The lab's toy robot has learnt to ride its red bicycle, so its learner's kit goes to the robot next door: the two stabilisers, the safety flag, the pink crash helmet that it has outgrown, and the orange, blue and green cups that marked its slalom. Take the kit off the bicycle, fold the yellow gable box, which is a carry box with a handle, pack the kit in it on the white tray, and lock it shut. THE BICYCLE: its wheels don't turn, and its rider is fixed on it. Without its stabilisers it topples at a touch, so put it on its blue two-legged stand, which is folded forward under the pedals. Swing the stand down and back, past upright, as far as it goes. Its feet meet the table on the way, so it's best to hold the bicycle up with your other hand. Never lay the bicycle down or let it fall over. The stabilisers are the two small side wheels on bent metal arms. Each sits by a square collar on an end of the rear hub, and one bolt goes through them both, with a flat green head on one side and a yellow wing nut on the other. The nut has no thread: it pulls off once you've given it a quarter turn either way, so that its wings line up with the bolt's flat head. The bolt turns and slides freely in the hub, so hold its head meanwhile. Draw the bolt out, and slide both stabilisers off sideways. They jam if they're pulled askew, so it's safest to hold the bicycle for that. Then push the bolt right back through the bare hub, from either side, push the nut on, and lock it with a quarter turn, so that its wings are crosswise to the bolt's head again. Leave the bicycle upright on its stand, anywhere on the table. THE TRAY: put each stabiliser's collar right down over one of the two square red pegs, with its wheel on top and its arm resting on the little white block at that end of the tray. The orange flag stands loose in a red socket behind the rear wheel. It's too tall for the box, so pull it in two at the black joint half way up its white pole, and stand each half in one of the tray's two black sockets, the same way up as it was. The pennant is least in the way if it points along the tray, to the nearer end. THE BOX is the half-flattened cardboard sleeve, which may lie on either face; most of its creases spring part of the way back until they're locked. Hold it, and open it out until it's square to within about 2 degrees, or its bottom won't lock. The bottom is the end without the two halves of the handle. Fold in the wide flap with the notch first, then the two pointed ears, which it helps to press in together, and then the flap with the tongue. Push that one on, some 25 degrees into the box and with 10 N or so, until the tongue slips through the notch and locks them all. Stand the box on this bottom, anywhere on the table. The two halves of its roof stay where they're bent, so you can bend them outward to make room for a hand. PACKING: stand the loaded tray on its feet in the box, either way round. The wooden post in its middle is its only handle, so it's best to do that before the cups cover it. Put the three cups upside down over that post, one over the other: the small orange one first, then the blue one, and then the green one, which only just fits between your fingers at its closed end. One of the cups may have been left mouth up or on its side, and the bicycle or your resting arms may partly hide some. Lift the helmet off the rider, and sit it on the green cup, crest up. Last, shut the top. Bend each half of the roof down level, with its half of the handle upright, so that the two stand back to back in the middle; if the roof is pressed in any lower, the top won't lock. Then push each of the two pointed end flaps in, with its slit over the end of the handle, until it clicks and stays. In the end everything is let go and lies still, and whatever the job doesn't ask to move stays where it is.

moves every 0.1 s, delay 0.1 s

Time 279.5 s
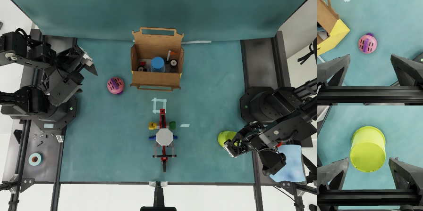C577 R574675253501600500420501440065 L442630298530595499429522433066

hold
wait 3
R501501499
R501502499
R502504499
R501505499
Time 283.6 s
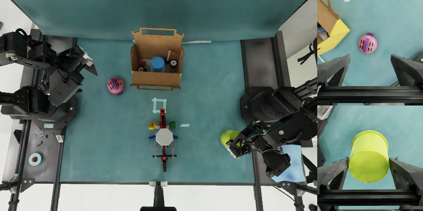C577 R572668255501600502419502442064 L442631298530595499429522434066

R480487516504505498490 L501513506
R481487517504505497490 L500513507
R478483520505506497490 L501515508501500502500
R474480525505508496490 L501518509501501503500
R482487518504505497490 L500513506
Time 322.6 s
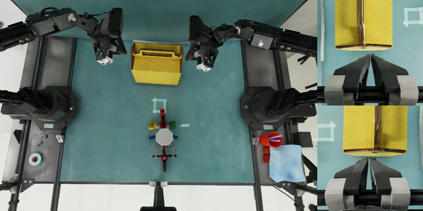C577 R526653330447585502505501600000 L466648333553585498493501400000

L499507498
L499507498
L499505499499499498500
L500503500
hold
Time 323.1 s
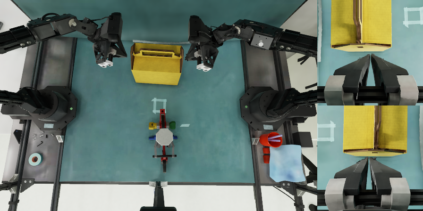C577 R526653330447585502505501600000 L466651332555584497493501400000

hold
hold
hold
R494499498500502500500 L505504502
R488498495500503500500 L511507502
R482497496 L517506501
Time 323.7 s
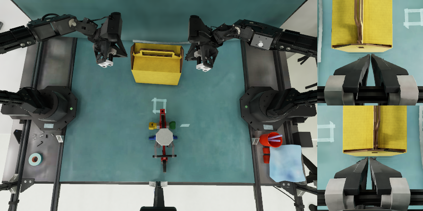C577 R526653329447585502507502600000 L466651333556583498494501400000

R478495499 L522502499
R480497502 L523500497
R482498503 L521501498
R484500502 L518503498
R486500502 L517503499
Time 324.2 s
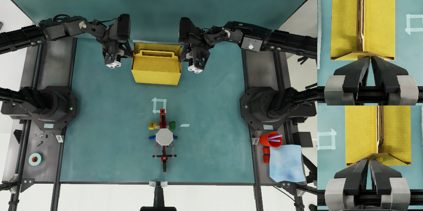C577 R519654328448585503508502600000 L473653333555583497495500400000

R489498501 L512502499
R493497501 L508500499
R495497501 L507499499
R494497500 L507499499
R510487500 L491489499
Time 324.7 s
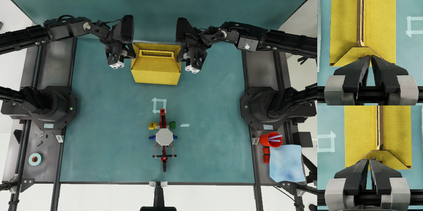C577 R517654329448585503508502600000 L474654333555583497494500400000

R526477499 L475479500
R531476499501500501540 L470477500501501499540
R527482501501501501540 L474484502501500500540
R520489500501500500540 L482491500500500500540
R515492500501499500537 L487494498499501500537
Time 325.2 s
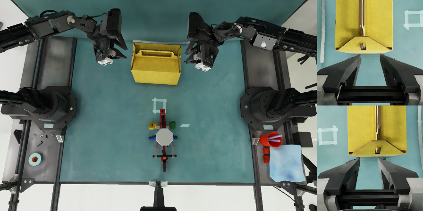C577 R526648328447585503508501600042 L465648333556583498494501400043

R513494500501499500524 L490496499499500500523
R511494501501500501511 L491497500499500501510
R511495501 L492496499
R510494501 L492496500
R510495500 L491497500
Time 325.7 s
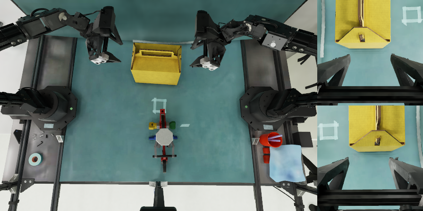C577 R530646328447585503508501600065 L462646333555583497494501400066

R508496500 L493498500
R505497501 L496499499
R503499501 L499500499
R502499501
R502498501
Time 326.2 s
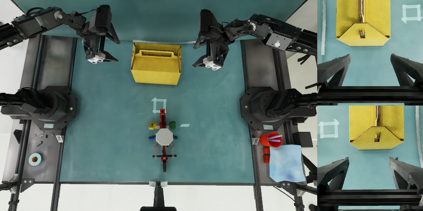C577 R532645328447585503508501600065 L460645333555583497494501400066

R502498501
R502499501
hold
hold
hold
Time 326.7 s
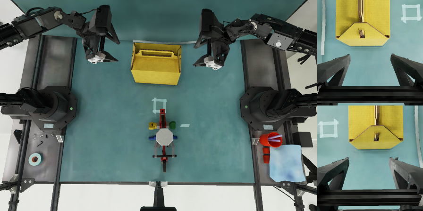C577 R532645328447584504508500600065 L460645333555583497494501400066

hold
hold
hold
hold
hold
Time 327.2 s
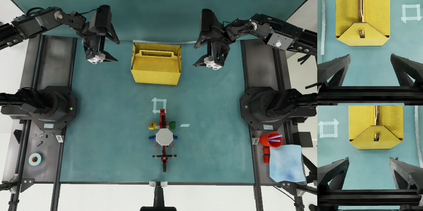C577 R532645328447584504508500600065 L460645333555583497493501400066

hold
hold
hold
hold
hold
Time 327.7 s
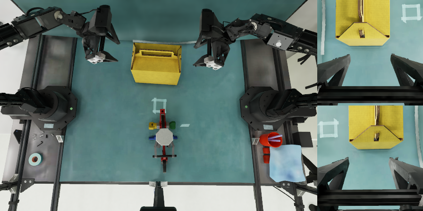C577 R532645328447584504508500600065 L459645333555583497493501400066

done
